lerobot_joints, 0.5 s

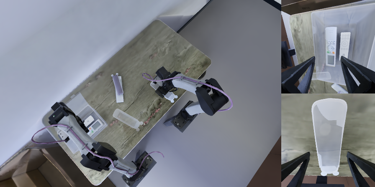R joints -8 86 38 -38 -1 -10, 224 -258 27, 7 0 -100, 4 -100 0, 88. L joints 3 127 119 -92 -15 -85, 385 293 148, -19 25 -95, 98 -3 -21, 63. Camera 137 68 990, 18 -19 -96, -72 -69 0
{"right_j1.pos": -7.8, "right_j2.pos": 85.7, "right_j3.pos": 37.7, "right_j4.pos": -38.1, "right_j5.pos": -0.6, "right_j6.pos": -9.8, "right_grip.pos": 98, "left_j1.pos": 2.9, "left_j2.pos": 127.2, "left_j3.pos": 119.0, "left_j4.pos": -92.3, "left_j5.pos": -14.9, "left_j6.pos": -85.5, "left_grip.pos": 70}

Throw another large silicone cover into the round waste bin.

{"right_j1.pos": -8.0, "right_j2.pos": 88.5, "right_j3.pos": 35.8, "right_j4.pos": -33.9, "right_j5.pos": -0.8, "right_j6.pos": -10.4, "right_grip.pos": 98, "left_j1.pos": 2.9, "left_j2.pos": 127.3, "left_j3.pos": 119.0, "left_j4.pos": -92.9, "left_j5.pos": -14.9, "left_j6.pos": -85.3, "left_grip.pos": 69}
